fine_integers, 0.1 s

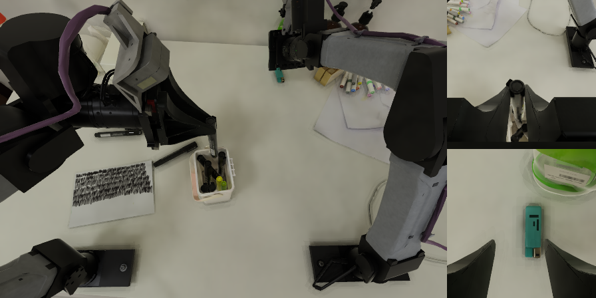R 558 -183 65, 73 10 -68, 13 -99 -1, 55. L 223 20 271, 5 -99 -15, -100 -5 4, 16. Camera 53 0 564, 39 -1 -92, -2 -100 1
55836,-18349,6471,-28192,-1695,-12267,5498,22329,1982,27111,13820,-12619,11338,1574

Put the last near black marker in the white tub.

55941,-19159,6279,-28415,-1601,-12360,5612,22315,1972,27524,13772,-12653,11453,0
